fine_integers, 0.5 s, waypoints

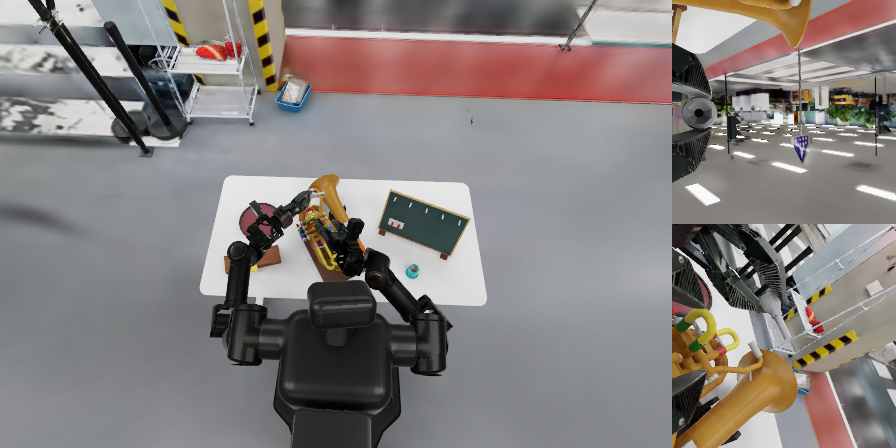R 487 67 244, 82 42 -39, 21 -85 -48, 58. L 581 131 272, 73 -68 0, -2 -2 100, 29. Camera -147 -10 1415, 47 3 -88, 5 -100 -1
48666,6664,24393,-22484,861,-12963,5798,58077,13096,27155,14857,6236,6677,2908

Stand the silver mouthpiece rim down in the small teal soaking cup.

48308,3643,26893,-20797,4969,-11444,5038,54602,6124,29555,15091,5394,5985,1796
